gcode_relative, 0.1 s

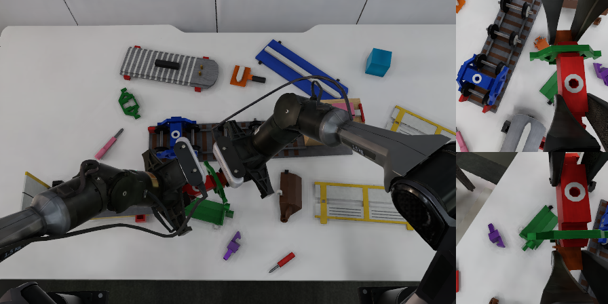R 258 3 125, -19 51 -84, 90 43 6, 25. L 215 88 152, 23 -38 -90, -90 -43 -4, 26. Camera 11 5 845, 38 0 -92, -2 -100 -1

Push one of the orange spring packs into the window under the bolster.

T1 G91 G1 X-1.6 Y2.6 Z-0.3 A0.0 B0.0 C0.0 S0.0
T2 G91 G1 X0.1 Y-0.3 Z0.0 A0.0 B0.0 C0.0 S0.0
